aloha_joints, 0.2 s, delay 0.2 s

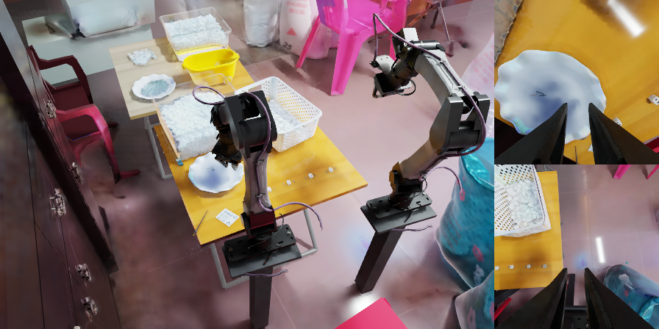R joints -12 68 72 -65 -7 -12, 274 -268 259, 48 2 -87, 3 -100 -1, 23. L joints 1 99 58 -43 3 42, 310 224 53, 10 -5 -99, -66 -75 -3, 29. Camera -559 448 991, 66 -21 -72, -31 -95 -1
[0.009, 1.733, 1.009, -0.749, 0.049, 0.732, 0.32, -0.204, 1.191, 1.255, -1.143, -0.118, -0.207, 0.26]

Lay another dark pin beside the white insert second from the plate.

[0.112, 1.928, 1.253, -0.888, 0.053, 1.258, 0.32, -0.204, 1.191, 1.255, -1.143, -0.118, -0.207, 0.26]
